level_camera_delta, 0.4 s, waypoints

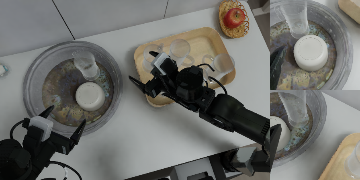R 22 581 218, -71 35 61, 65 0 76, 91. L -180 566 72, 34 50 80, 92 -1 -38, 91. Camera 839, 0 97 25, 100 0 0

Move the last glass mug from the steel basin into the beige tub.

R380554529496490495501 L413463453519479495501
